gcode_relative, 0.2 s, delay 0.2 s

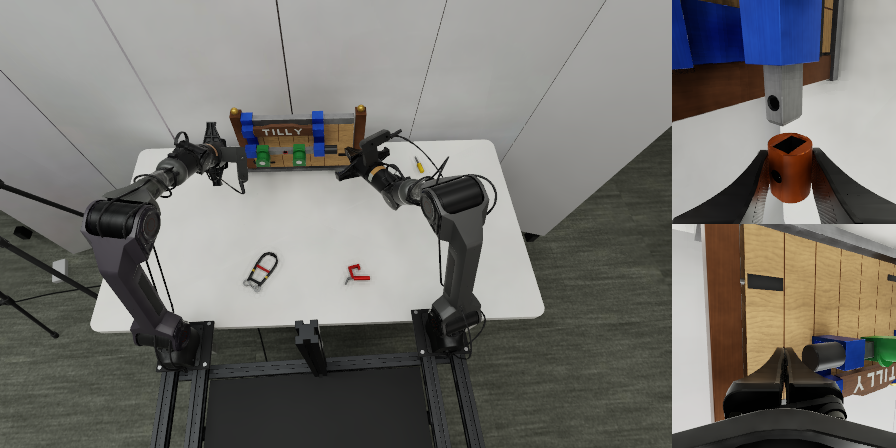R 478 -117 150, 84 46 -29, -48 88 0, 0. L 493 236 150, 67 -2 -74, -74 2 -67, 27. Camera -171 -48 936, 47 -2 -88, -5 -100 0

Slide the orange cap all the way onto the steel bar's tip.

T1 G91 G1 X0.2 Y0.4 Z0.0
T2 G91 G1 X0.0 Y-0.4 Z0.1 A0.0 B0.0 C0.0 S0.0
